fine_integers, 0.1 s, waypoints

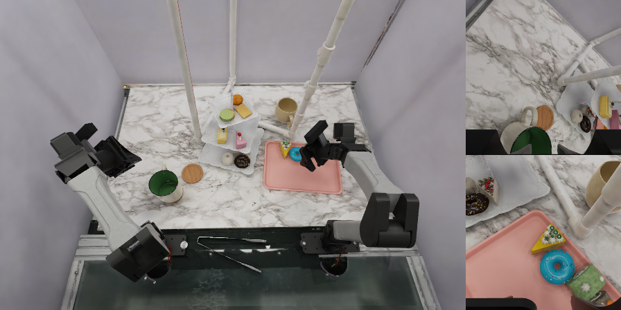R 300 -257 91, 49 48 -73, 71 -70 2, 72. L 210 344 243, 68 -23 -69, 31 -77 56, 32. Camera -167 42 961, 49 -1 -87, -1 -100 0
30004,-25720,9118,-24828,-10471,-10012,7243,21033,34397,24264,24420,7068,8901,3205

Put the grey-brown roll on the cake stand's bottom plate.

33181,-31121,11239,-22265,-13528,-10955,7275,21041,34368,24337,24420,7044,8940,3233
